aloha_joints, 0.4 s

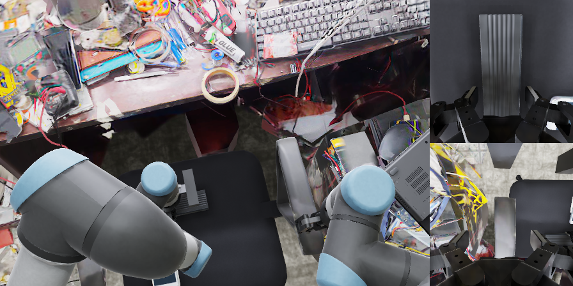R joints -206 -114 142 -119 -90 149, 305 -274 137, 0 0 -100, -7 100 0, 85. L joints -220 -37 119 -173 -90 46, 462 60 -199, 0 0 -100, -100 -7 0, 66. Camera 155 -22 1157, 33 -5 -94, -14 -99 0
[-3.837, -0.638, 2.082, -3.015, -1.569, 0.805, 0.77, -3.601, -1.986, 2.483, -2.069, -1.566, 2.608, 1.00]

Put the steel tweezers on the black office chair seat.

[-3.830, -0.757, 2.101, -2.914, -1.567, 0.813, 0.78, -3.601, -1.986, 2.483, -2.069, -1.566, 2.608, 1.00]
